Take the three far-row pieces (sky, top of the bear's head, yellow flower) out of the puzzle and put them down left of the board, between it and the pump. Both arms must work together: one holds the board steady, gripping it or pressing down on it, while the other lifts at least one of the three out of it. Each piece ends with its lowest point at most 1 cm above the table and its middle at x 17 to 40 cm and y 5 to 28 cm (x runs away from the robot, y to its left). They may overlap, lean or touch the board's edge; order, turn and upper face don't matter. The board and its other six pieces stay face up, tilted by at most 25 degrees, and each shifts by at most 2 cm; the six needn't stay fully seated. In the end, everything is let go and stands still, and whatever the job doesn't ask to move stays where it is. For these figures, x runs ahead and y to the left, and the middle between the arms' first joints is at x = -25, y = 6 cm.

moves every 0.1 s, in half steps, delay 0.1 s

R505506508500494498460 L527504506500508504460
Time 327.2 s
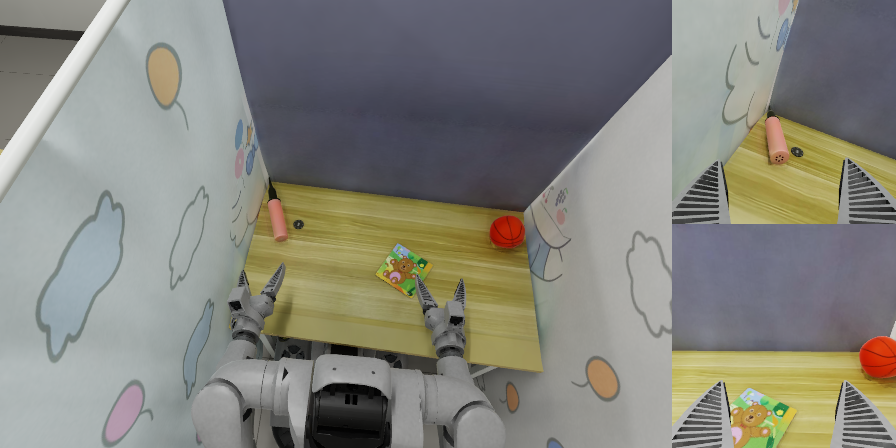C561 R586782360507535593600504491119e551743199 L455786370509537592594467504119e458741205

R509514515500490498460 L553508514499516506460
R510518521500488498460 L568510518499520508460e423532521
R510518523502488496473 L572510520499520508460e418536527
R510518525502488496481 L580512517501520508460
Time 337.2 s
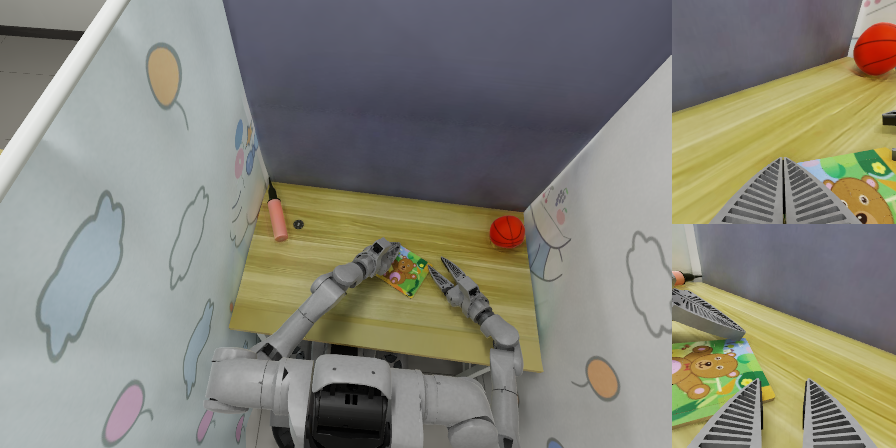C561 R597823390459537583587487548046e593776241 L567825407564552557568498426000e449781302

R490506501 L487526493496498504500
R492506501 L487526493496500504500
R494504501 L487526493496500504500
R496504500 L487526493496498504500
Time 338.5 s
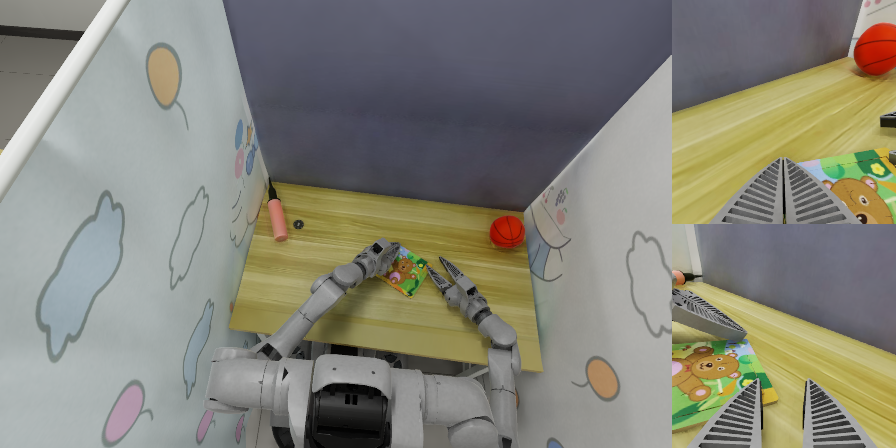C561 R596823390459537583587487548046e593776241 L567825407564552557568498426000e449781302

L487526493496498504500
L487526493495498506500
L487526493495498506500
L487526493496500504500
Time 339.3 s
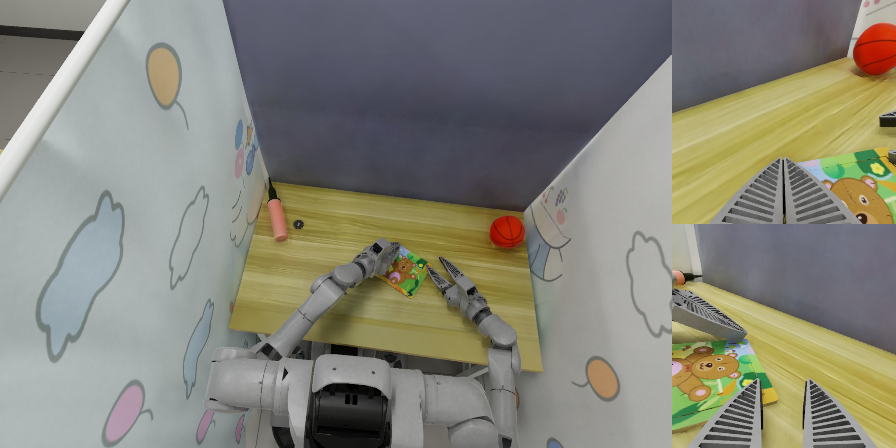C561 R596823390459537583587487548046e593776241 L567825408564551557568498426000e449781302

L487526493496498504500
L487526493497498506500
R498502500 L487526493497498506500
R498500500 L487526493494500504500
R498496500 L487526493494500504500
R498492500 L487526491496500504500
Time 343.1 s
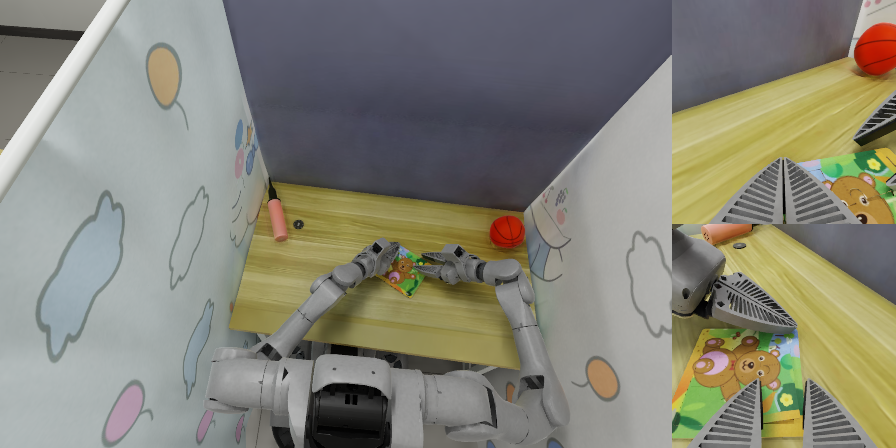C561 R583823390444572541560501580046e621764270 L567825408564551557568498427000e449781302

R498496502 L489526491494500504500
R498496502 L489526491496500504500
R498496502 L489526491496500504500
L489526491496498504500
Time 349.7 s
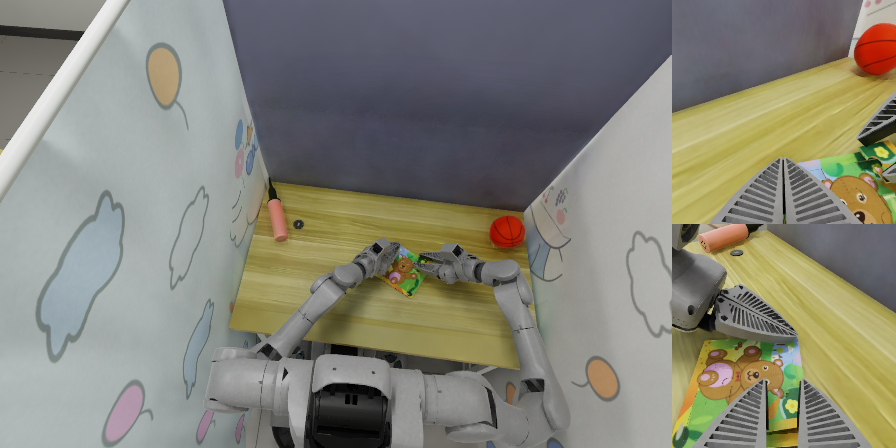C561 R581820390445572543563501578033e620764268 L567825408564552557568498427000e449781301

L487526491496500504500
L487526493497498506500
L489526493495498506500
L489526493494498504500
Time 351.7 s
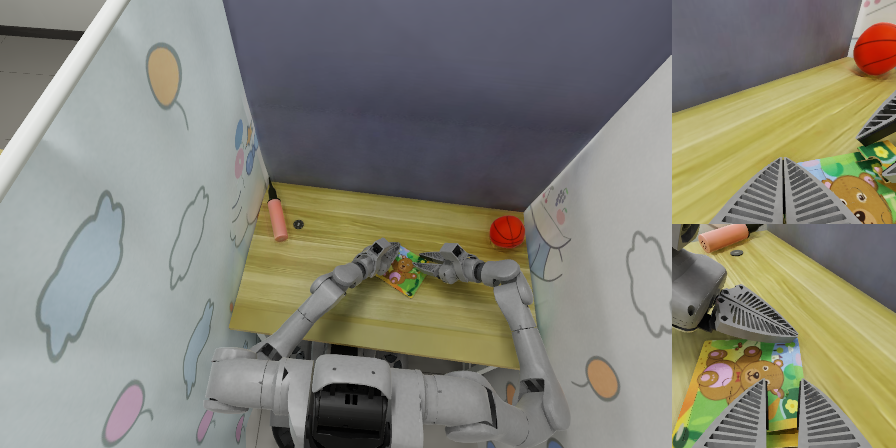C561 R581820390445572543562501578033e620764268 L567825408564552557568498426000e449781302

L505474510
L503462506
R475494512 L479472484502492500500
R448486525 L455484464500484500500
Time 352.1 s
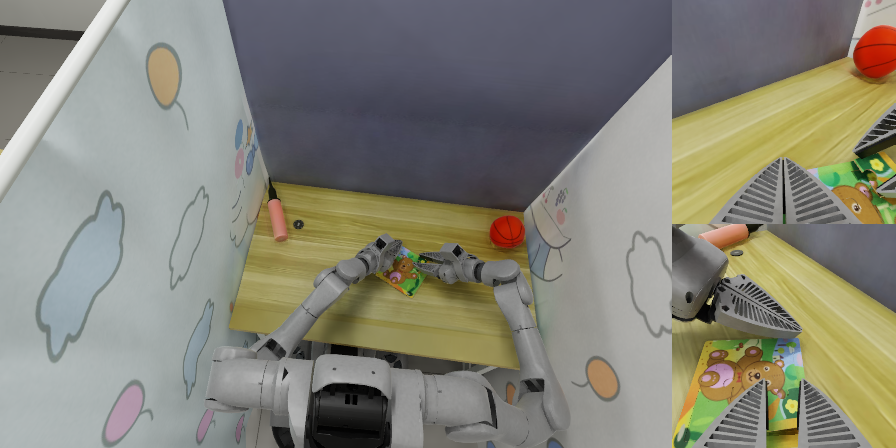C561 R580820390445572543562501578033e620765269 L568820408562554557568498427000e452780303

R443480533 L443498447498484502500
R447478535 L441500445498484502500
R458482530 L450502454498486502500
R457484532 L450502454498488500500
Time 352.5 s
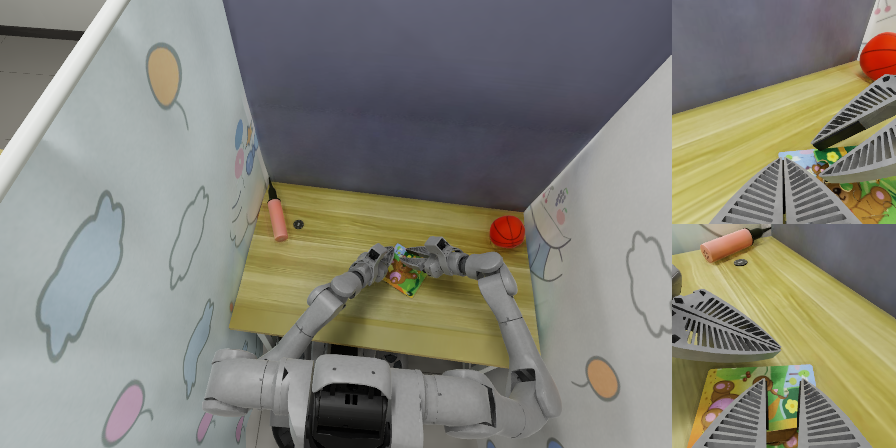C561 R568818395444572542562502578033e618767275 L559817399556554563575498434000e450783290

R449490534 L444500451500486500500
R455488534 L448502454500486502500
R453488536 L456500460498488502500
R445492537500502500500 L461498461498488502500
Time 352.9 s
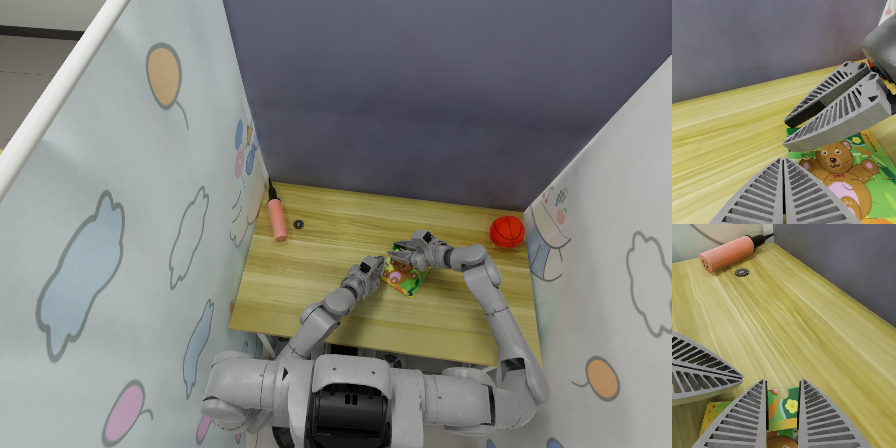C561 R557817400444572542562502578033e614769282 L550816390551554567580498441000e447784277

R445490537 L461500463500488502500
R447490541 L476504478500492500500
R443496541 L487504493
R443496541 L492502501
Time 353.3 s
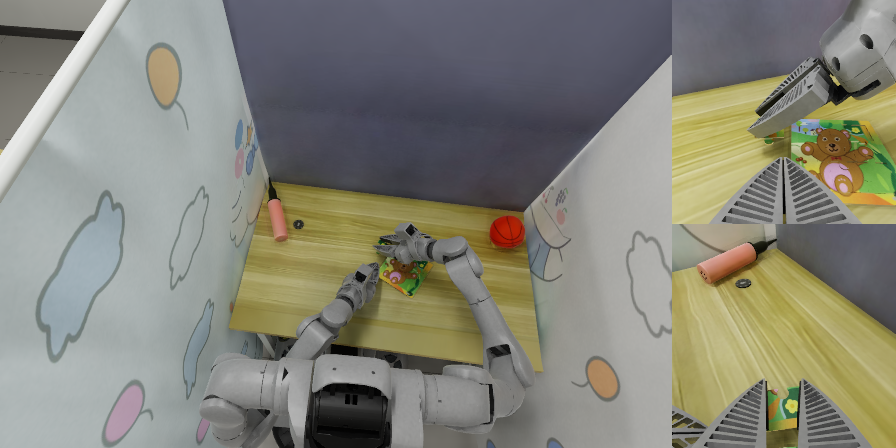C561 R545817406444572542562503578033e607771290 L545816385547554570584497445000e446784269

R443496541 L492500503
R441498539 L492500505
R445498537 L492500505
R445498537 L494500503
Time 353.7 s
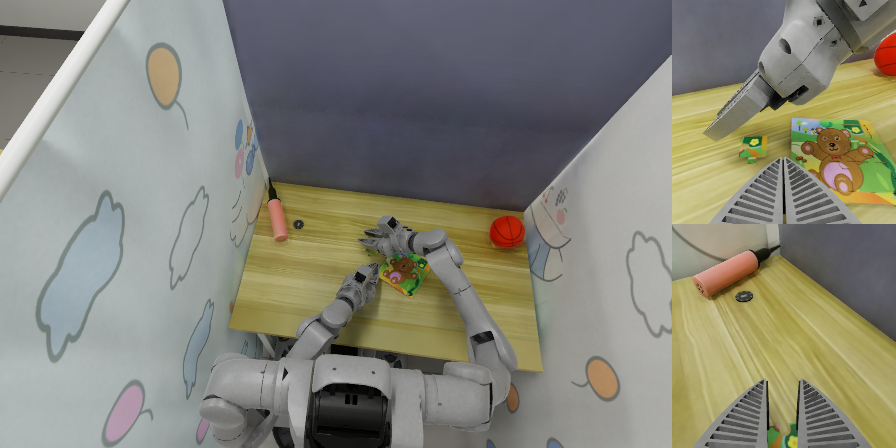C561 R532817412444572542562503578032e599773298 L545816385547554570584497446000e446784269

R443502539 L496500502
R453500532
R456502530
R460508529
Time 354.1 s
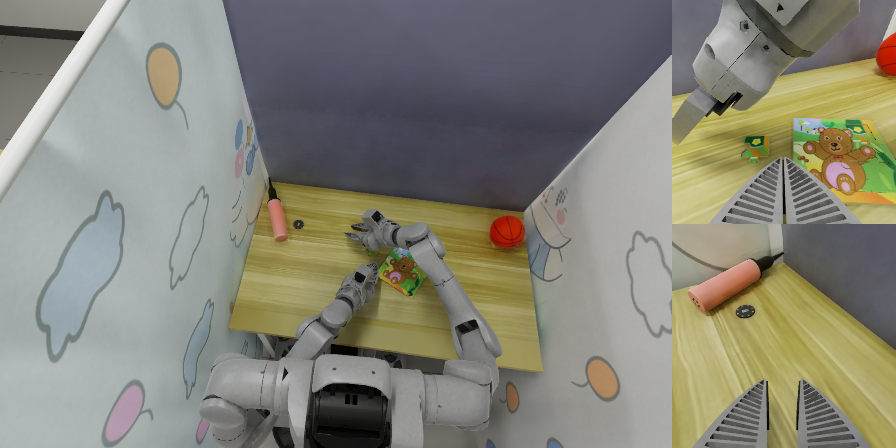C561 R521818418444572542562503578032e591773305 L544816385547554570584498446000e446784269

R464508525
R478504520
R487510513
R493518513
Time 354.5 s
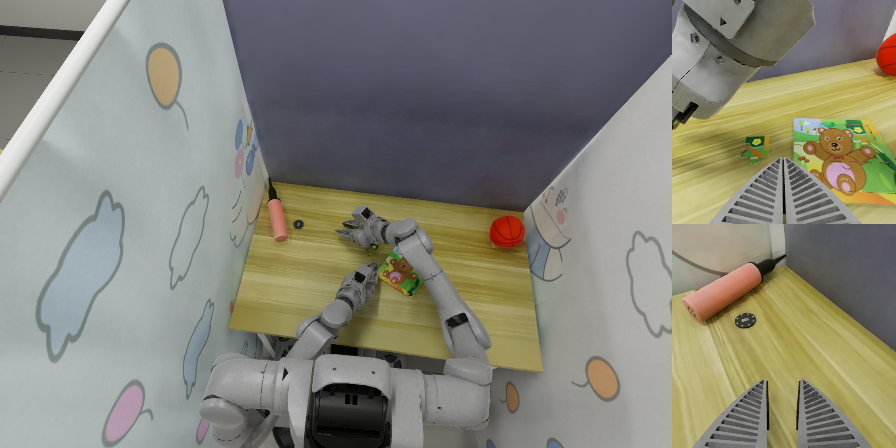C561 R514819421444572542563503578032e586773308 L544816385547554570584498446000e446784269

R495520508
R497518508
R499516506
R499514506
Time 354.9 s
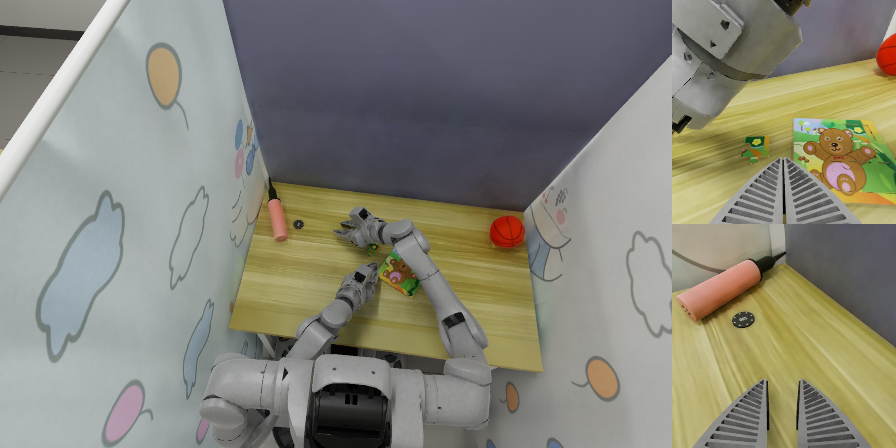C561 R512822422444572542563503578032e584773308 L544816385547554570584498446000e446784269

R498514504
R500512504
R502510504
R504510502
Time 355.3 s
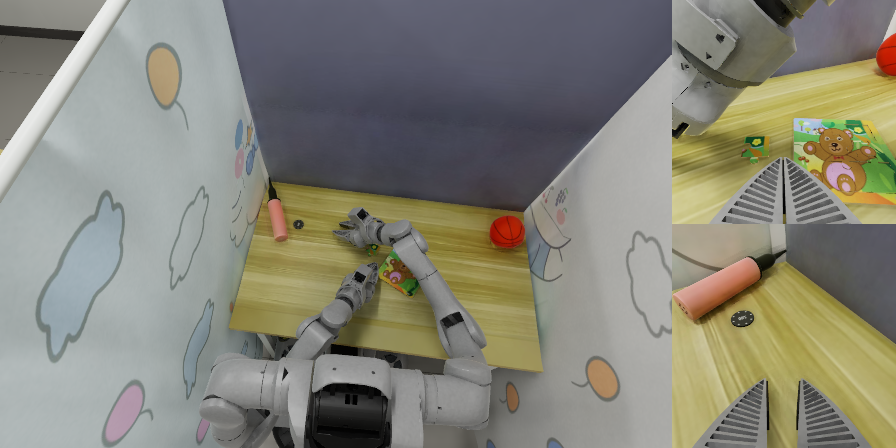C561 R511824423444571542563503578032e583773308 L544816385547554570584498446000e446784269

R504512502
R504512502
R504510500
R504508500
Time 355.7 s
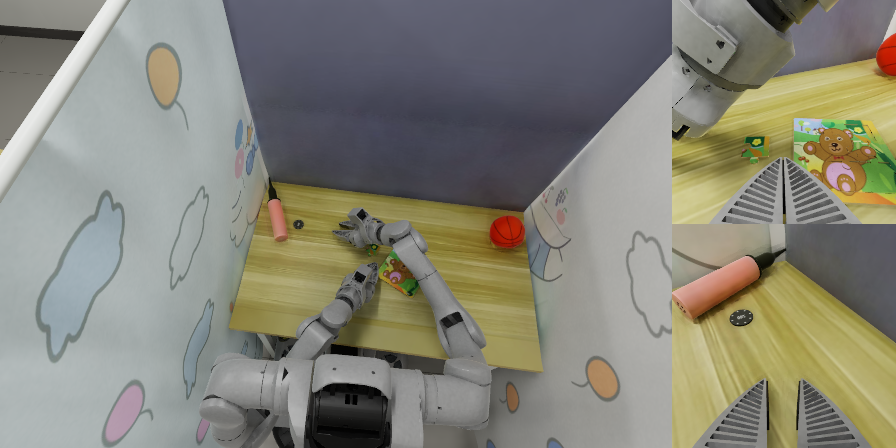C561 R511825423444571542563503578032e583773308 L544816385547554570584498446000e446784269

R504506500
R504506500
R504506500
R502504500
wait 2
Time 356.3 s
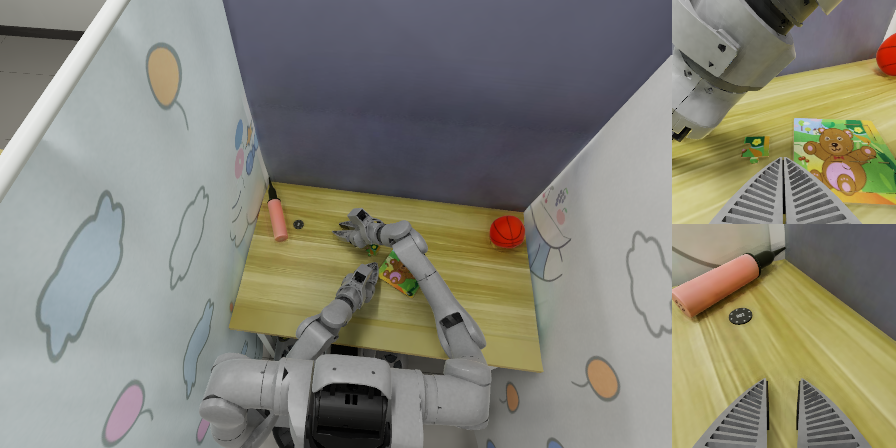C561 R512825423445572543563502578032e583773308 L544816385547554570584498446000e446784269

hold
R502502500500502500515
R500500500500502500515
R500500498500500500509
hold
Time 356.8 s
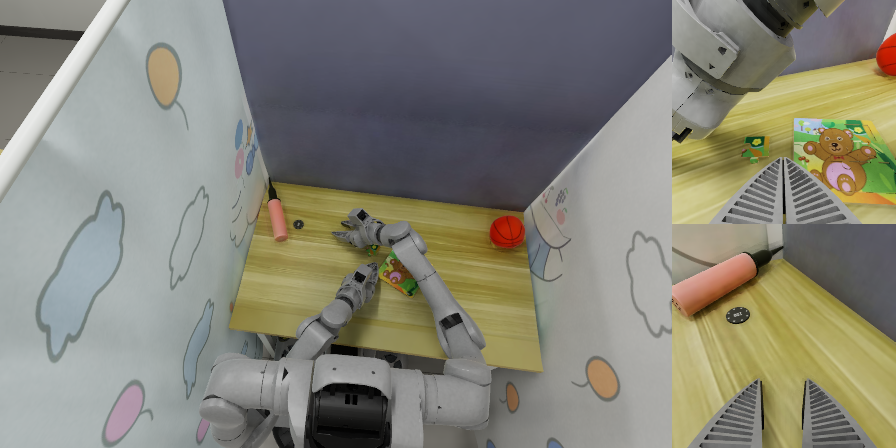C561 R512826424445572544563501577045e582774308 L544816385547554570584498446000e446784269

hold
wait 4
R500488500
R500476500
R526472494
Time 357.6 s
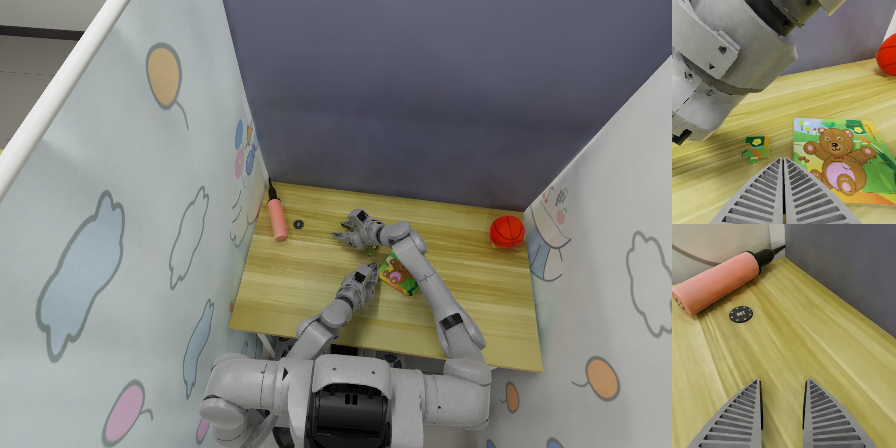C561 R512825422445572542563502578046e583774307 L544816385547554570584498446000e446784269

R553472485
R568484476
R570490470
R548494480
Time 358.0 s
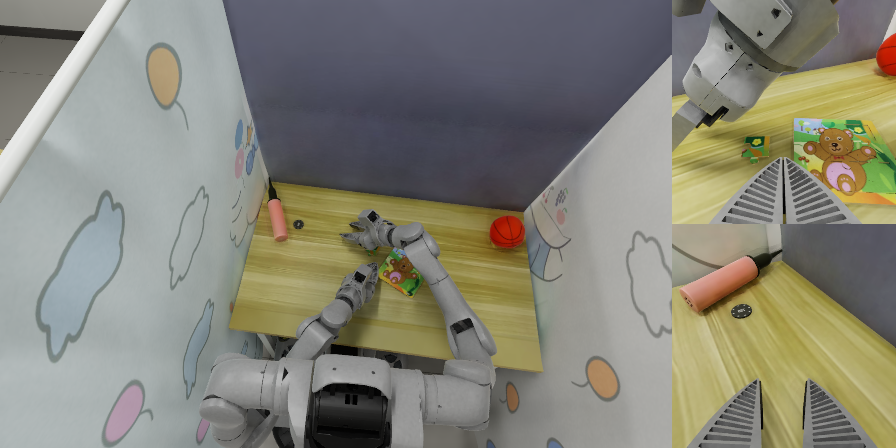C561 R521820419445571543563502578046e590773304 L544816385547554570584498446000e446784269

R548494480
R558488477
R554490479
R554494477502498500500
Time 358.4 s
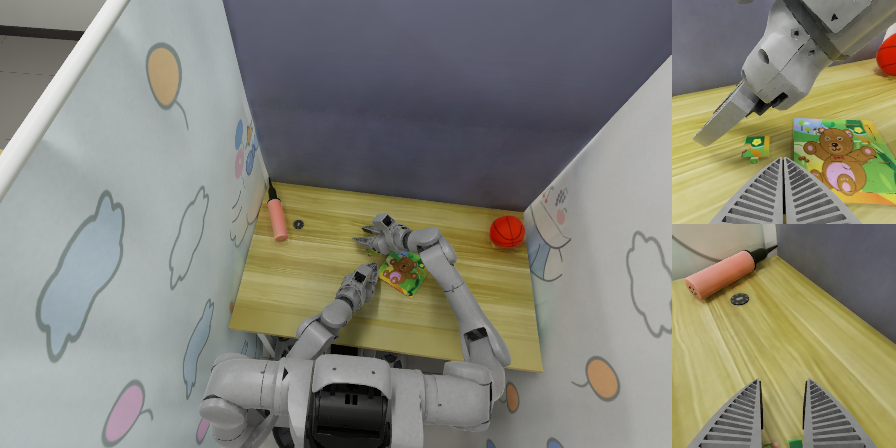C561 R532819414445572543563502577046e598773299 L544816385546554570584498446000e446784269

R562490475
R562494475
R560498471
R564498470
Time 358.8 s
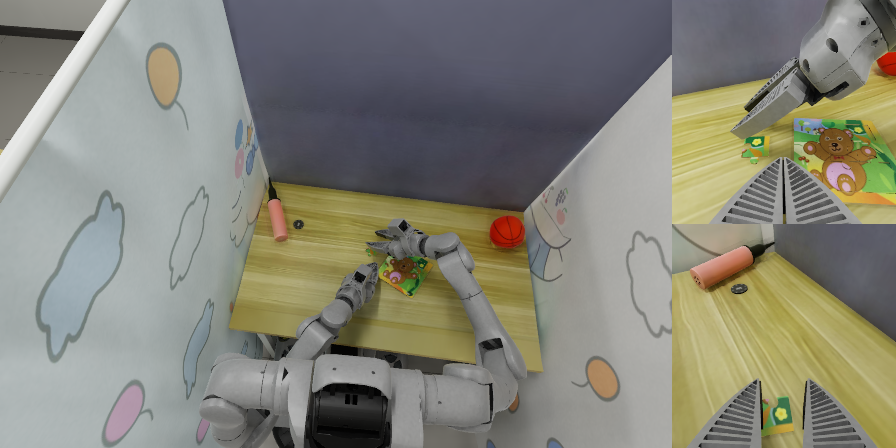C561 R542817410445571543563502578046e604772293 L544816385546554570584498446000e446784269

R562500473
R562502471500498498500
R564502470
R554502475
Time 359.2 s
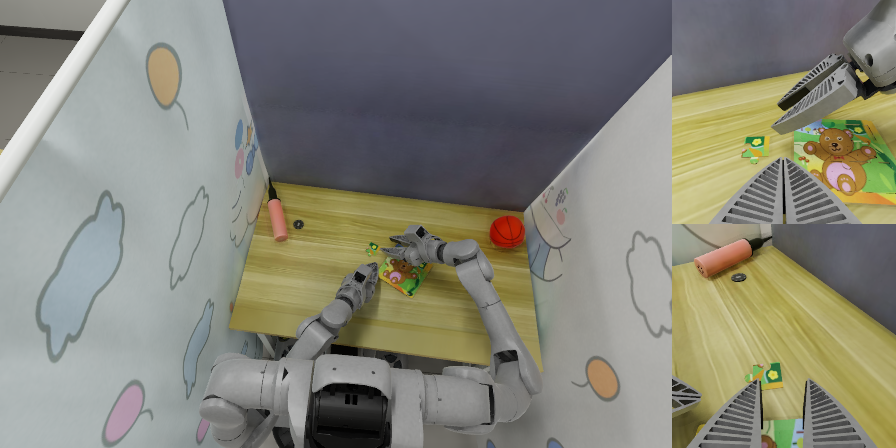C561 R554817404444572542562502578046e611770286 L544816385546554570584498446000e446784269

R548508478
R544508480
R543508482
R531506485
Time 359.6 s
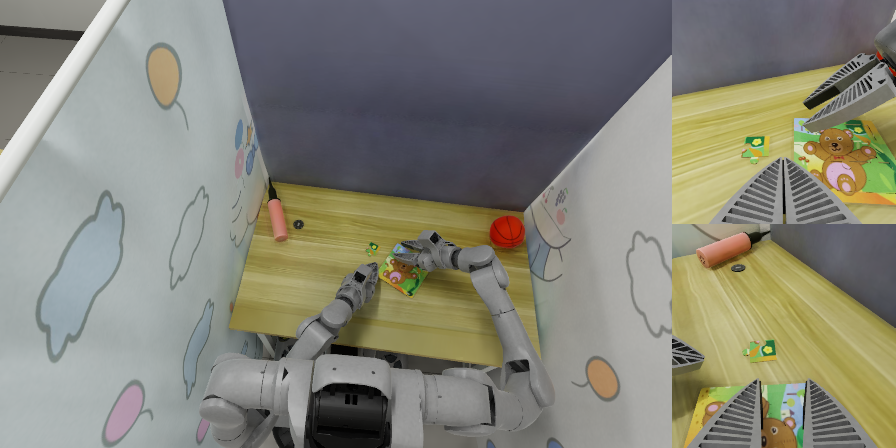C561 R565817399445572542562502578046e616767279 L544816385546554570584498446000e446784269

R521510492
R518512494
R516512499502498500500
R512510499
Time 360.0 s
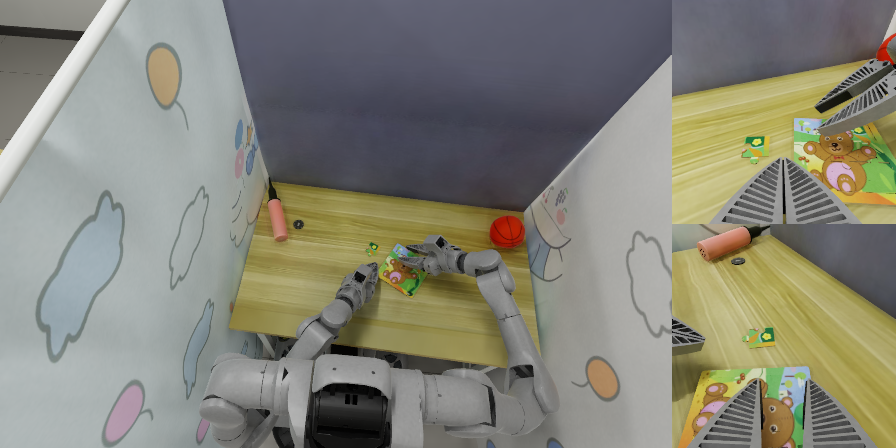C561 R569820396444572542562502579046e618767276 L544816385546554570584498446000e446784269

R512508501
R512506501
R512506503
R512506503
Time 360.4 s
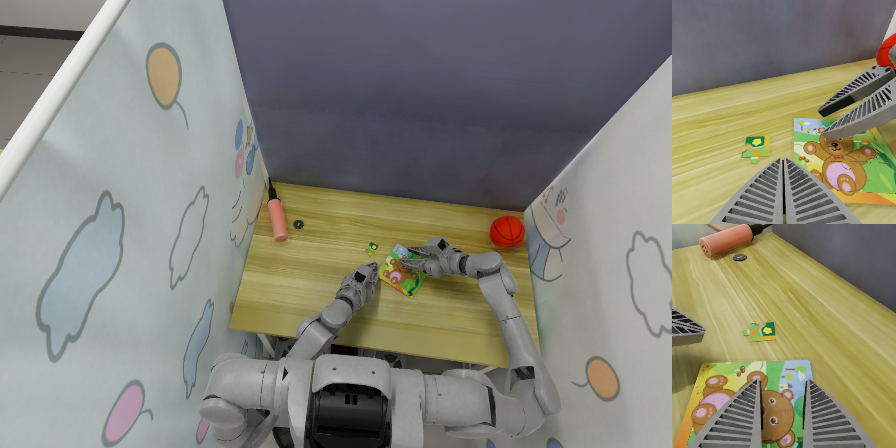C561 R570822395444572541561502579046e618767275 L544816385546554570584498446000e446784269

R512504503
R510502503
R508500505
R508498505
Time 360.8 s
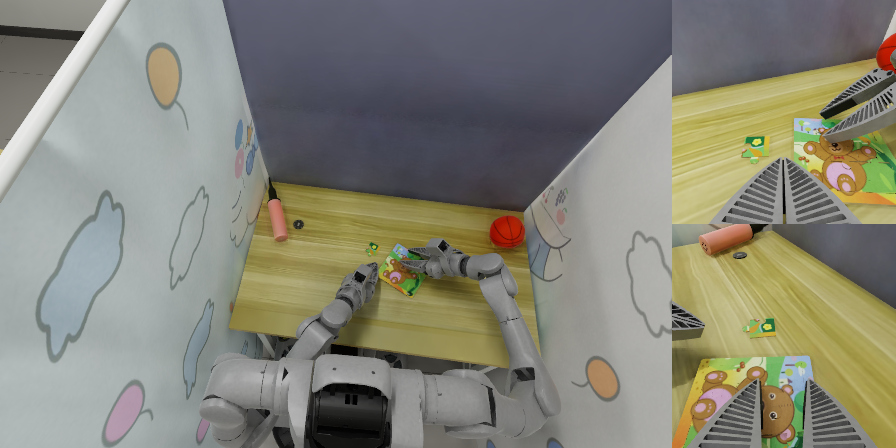C561 R571823395444572541561502579046e618767274 L544816385546554570584498446000e446784269

R509498507
R507498507
R506496505
R504496506
R502496504
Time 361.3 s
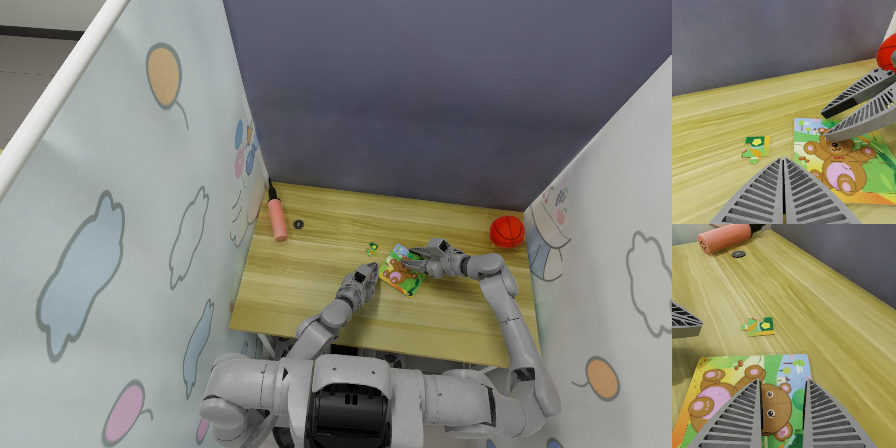C561 R572823395444572542561502579046e618766275 L544816385546554570584498446000e446784269

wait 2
R500502504491492489500
R500506504482484479500
R507498513491490485500
R511496515499500494500
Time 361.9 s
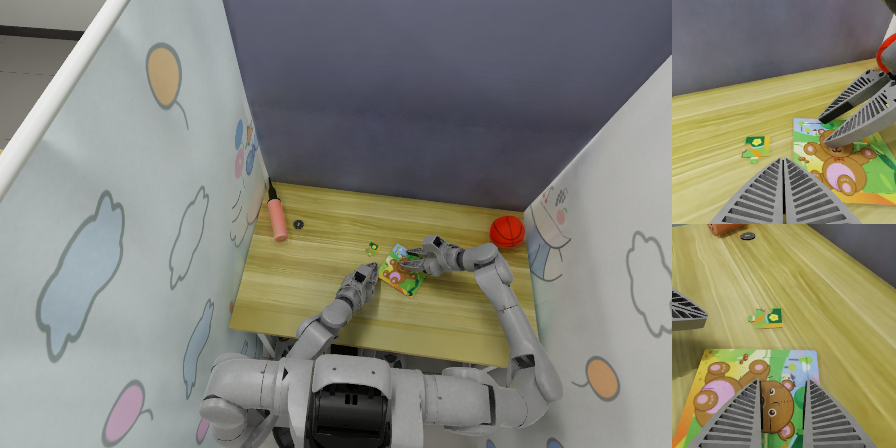C561 R571824395447578533556503583046e620764281 L544816385546554570584498446000e446784269

R502506502
R500510498
R498510498
R498508498e508492499
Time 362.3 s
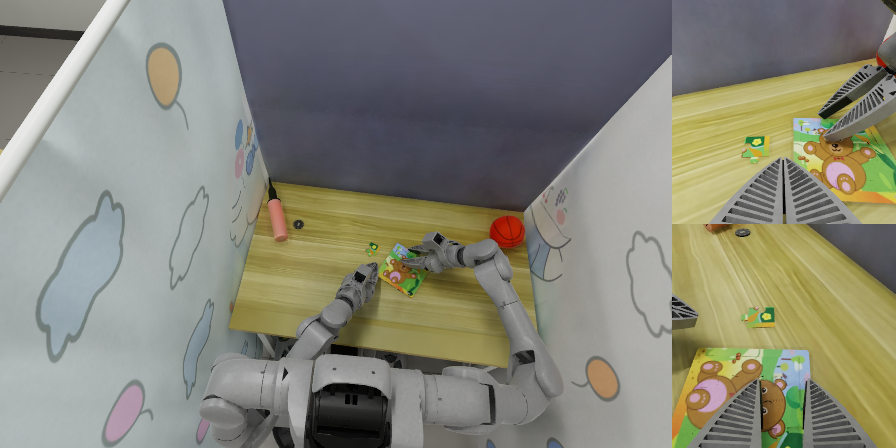C561 R572824396449579533556502583046e620763283 L544816385546554570584498446000e446784269

R498506498e508492499
R500504498
R498504496
R498504496
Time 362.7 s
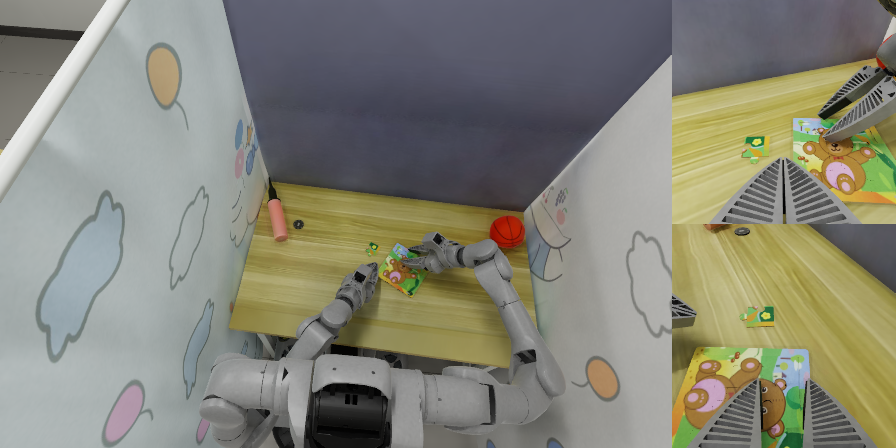C561 R572825396449579533556502583046e621762283 L544816385546554570584498446000e446784269

R498504496
R498504496
R498502496
R498504496496500502500
R498504496
R498504498
R498504498
R498504496
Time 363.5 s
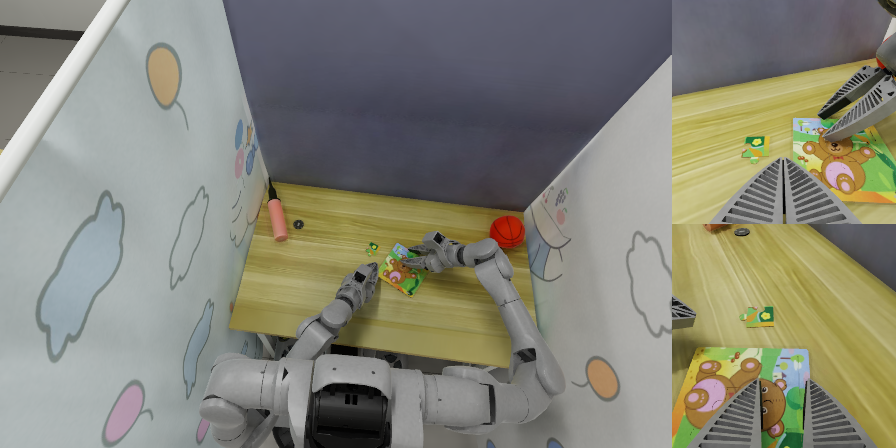C561 R572825397448579532556503583046e621762284 L544816385546554570584498446000e446784269

R498504496
R498504496
R498504496
R498504496
R498504496
R497504494498500500495
R497502494500500500495
R495504492498500500495
R495504492498500500495
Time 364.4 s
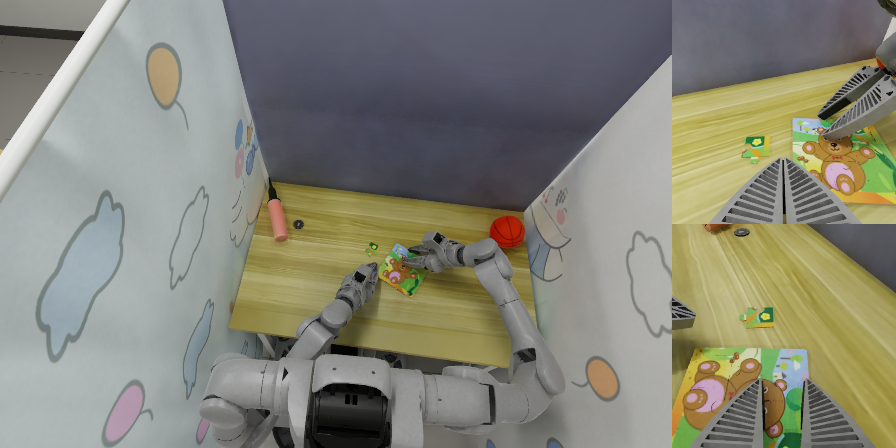C561 R572825397448579533556502583041e621762284 L544816385546554570584498446000e446784269

R497504492498500500495
R497504494498500500495
R497504494498500500495
R497504494498500500495
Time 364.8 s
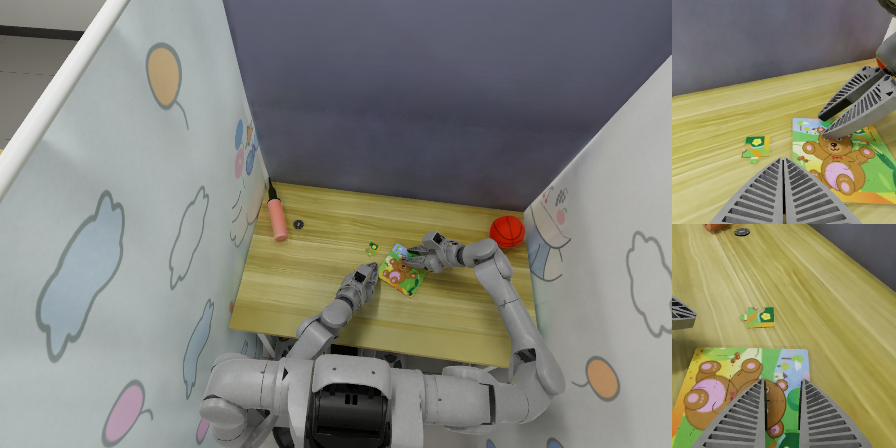C561 R572825396448579533556502583036e621762284 L544816385546554570584498446000e446784269

R497504494498500500495
R497504494498500500495
R498500496498500500495
R500496496
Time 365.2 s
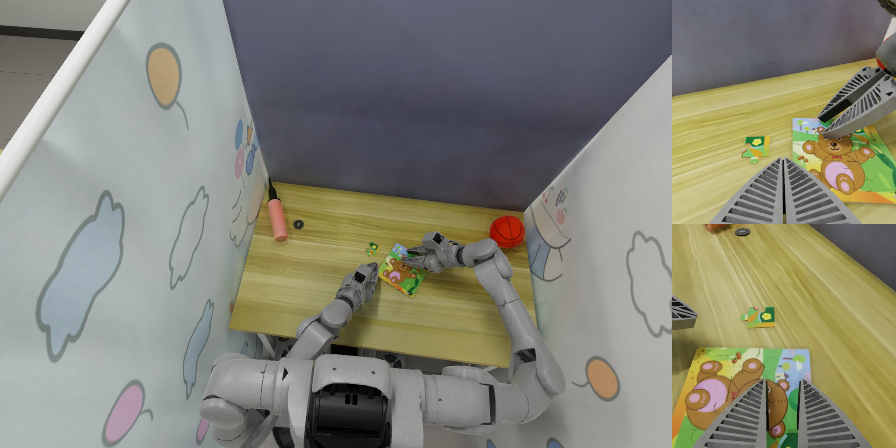C561 R572825396448579532556503583033e621762284 L544816385546554570584498446000e446784269

R500490496500500500509
R498484496
R498488498
R500494498e508492501
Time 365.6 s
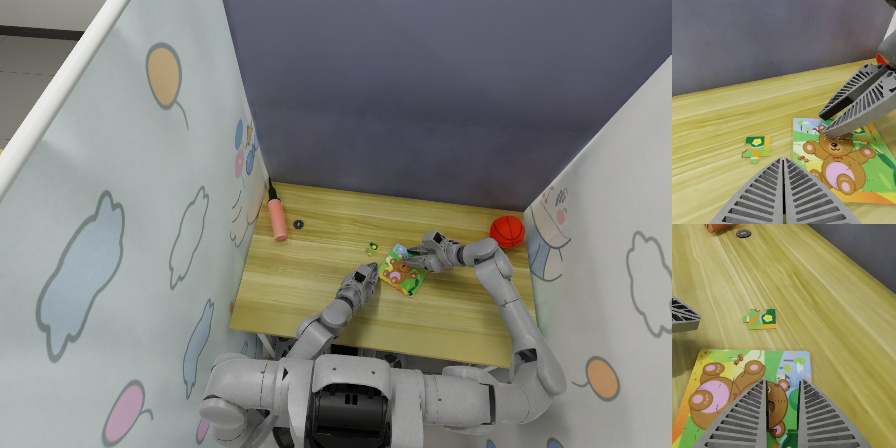C561 R572823396449580532556503583033e622761284 L544816385546554570584498446000e446784269

R500496498e508492501
hold
R496496500
R494496501
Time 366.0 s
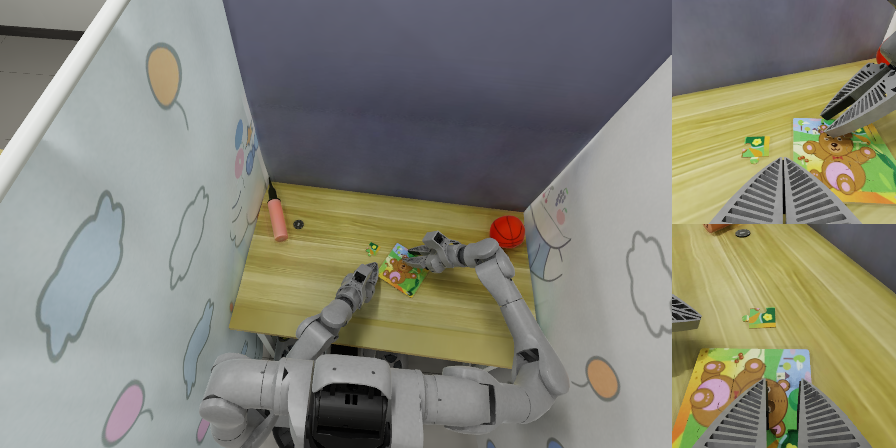C561 R572823395449580532556503583033e622760284 L544816385546554570584498446000e446784269

R496498500
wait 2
R475498512
R452498524
R441492535
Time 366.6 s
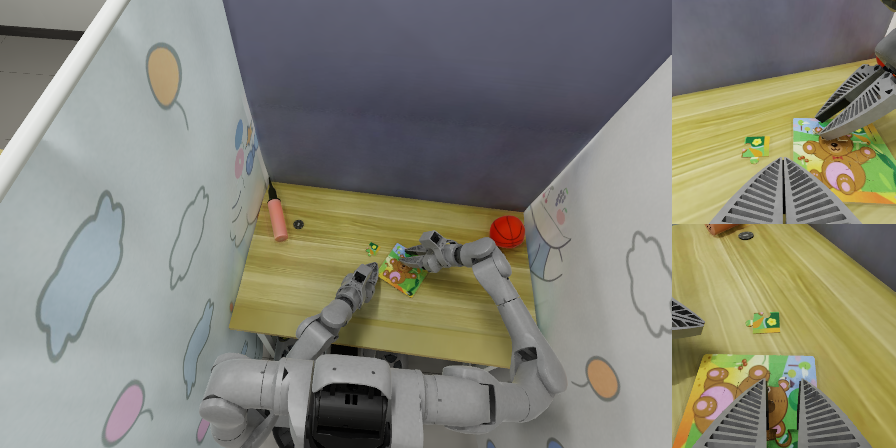C561 R569823396448579532556503583033e622761285 L544816385546554570584498446000e446784269

R439490539
R464490527
R462492527
R450500530
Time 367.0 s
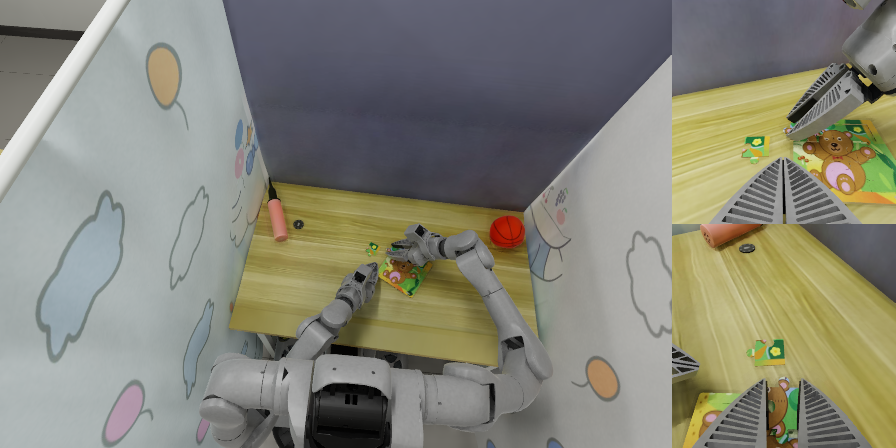C561 R557822401448579532556503583033e616764293 L544816385546554570584498446000e446784269

R456496528
R457494532
R449500534
R449498532
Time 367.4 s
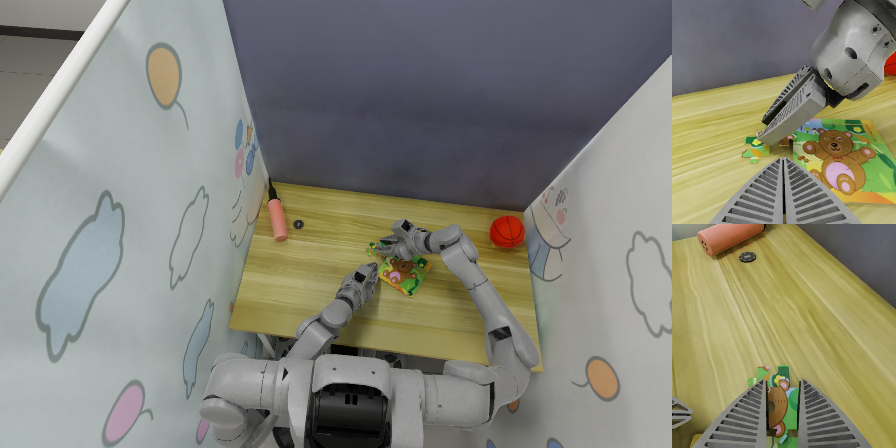C561 R546823406448579532555503583033e610766299 L544816385546554570584498446000e446784269

R451496534
R445500535
R449498532
R449498532
